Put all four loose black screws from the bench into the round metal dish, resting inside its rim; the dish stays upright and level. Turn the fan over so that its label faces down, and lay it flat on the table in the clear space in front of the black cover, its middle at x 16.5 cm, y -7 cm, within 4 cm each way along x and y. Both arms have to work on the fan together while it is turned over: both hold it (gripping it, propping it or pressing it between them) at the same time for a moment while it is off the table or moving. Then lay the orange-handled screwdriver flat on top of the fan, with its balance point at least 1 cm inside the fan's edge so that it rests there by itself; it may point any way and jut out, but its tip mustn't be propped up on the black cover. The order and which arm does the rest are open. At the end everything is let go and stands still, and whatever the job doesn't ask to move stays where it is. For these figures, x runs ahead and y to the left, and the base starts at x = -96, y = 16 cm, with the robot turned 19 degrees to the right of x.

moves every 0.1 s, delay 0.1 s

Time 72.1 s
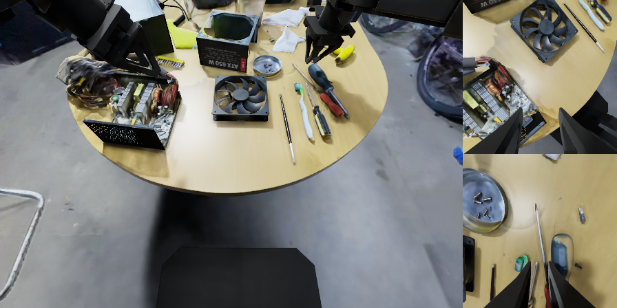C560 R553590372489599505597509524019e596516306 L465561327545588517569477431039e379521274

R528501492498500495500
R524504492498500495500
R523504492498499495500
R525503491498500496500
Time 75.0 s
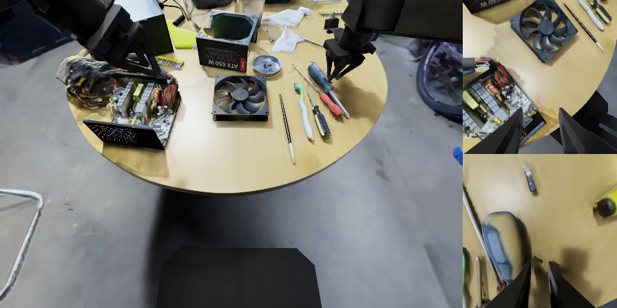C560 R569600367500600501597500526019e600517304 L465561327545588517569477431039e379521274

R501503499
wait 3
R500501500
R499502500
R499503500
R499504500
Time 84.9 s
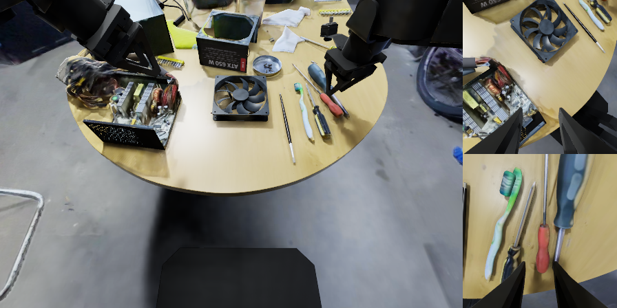C560 R561590345499600501592500539032e613510295 L465561327545588517569477431039e379521274

R504504495
R503503496
R501502498
R501502498
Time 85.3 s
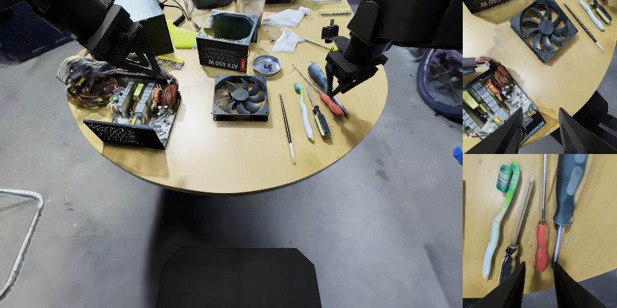C560 R562591344500600500592500539032e613511295 L465561327545588517569477431039e379521274

R500501499
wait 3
R498508505500501500495
R497515509500501500495
R498514509
R496512506
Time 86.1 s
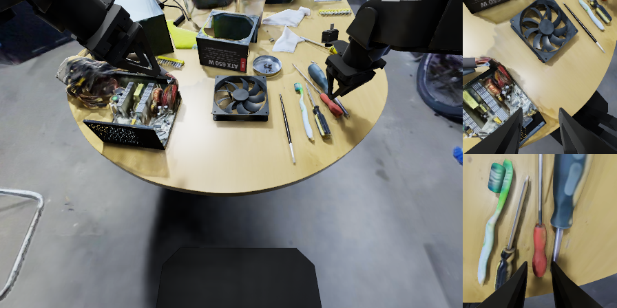C560 R563594344500600499593500538027e613512295 L465561327545588517569477431039e379521274

R496511505
R497513502
R497511502
R496508503
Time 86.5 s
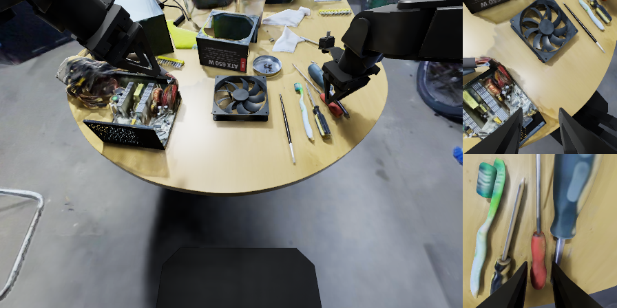C560 R563598345500600500593500537027e612514296 L465561327545588517569477431039e379521274

R496508504
R496509503
R497507502
R496506503
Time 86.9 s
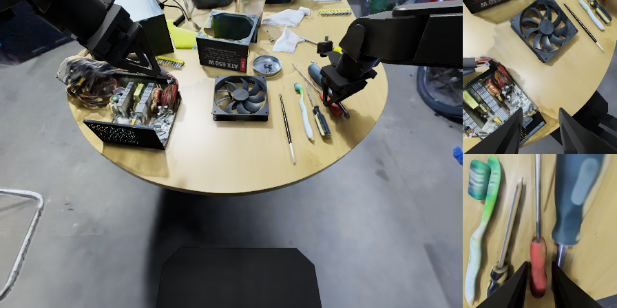C560 R563601345500600500593500537027e611516296 L465561327545588517569477431039e379521274

R496505503
R496504503
R496503503
R496501503
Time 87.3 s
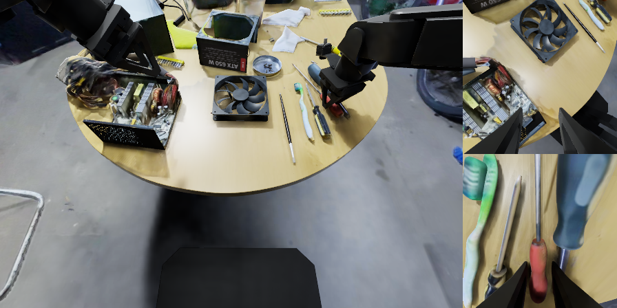C560 R563602345500600500593500537027e611517297 L465561327545588517569477431039e379521274

R496501503
R496501503
R497501502
hold
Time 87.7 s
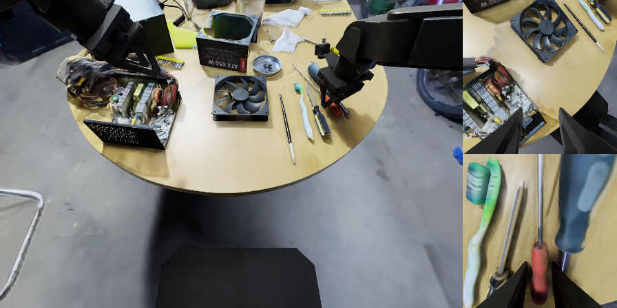C560 R562602346500600500593500538027e610517297 L465561327545588517569477431039e379521274

hold
hold
hold
R500500500500500500472
R500499500500500500472
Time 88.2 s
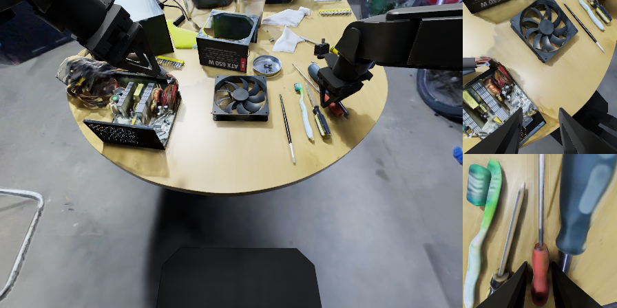C560 R562602346500600500593500538019e610517297 L465561327545588517569477431039e379521274

R500499500500500500481
R500499500500500500481
R500496500500500500481
R500494500
R500489500
R500484500
R499473501
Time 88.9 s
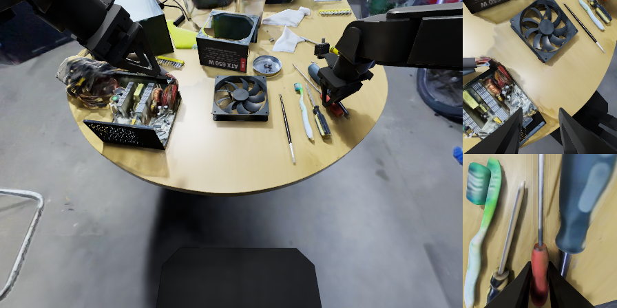C560 R562601345501600499593500538019e610515297 L465561327545588517569477431039e379521274

R498464501
R489468497502496502490
R483476493502492502490
R473486486500489501490
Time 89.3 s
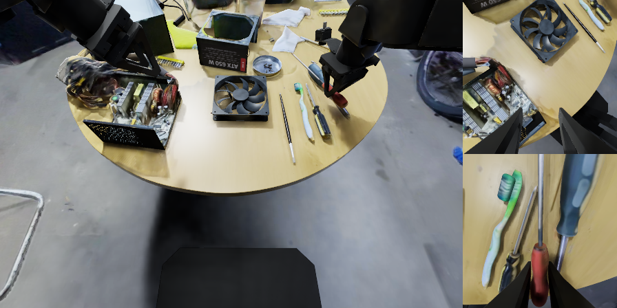C560 R559592344501600500591499542019e609511297 L465561327545588517569477431039e379521274

R466490486500486501490
R461492485501484501490
R460493484501484501490
R462493486500485501490
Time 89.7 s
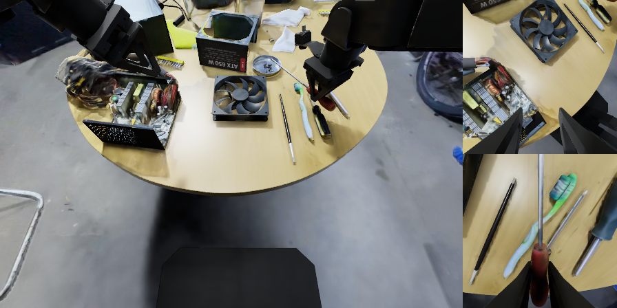C560 R547591339500600499582500558019e605510300 L465561327545588517569477431039e379521274

R463493490500486500490
R464493496501487500490
R464493499501488501490
R466494506501491501490
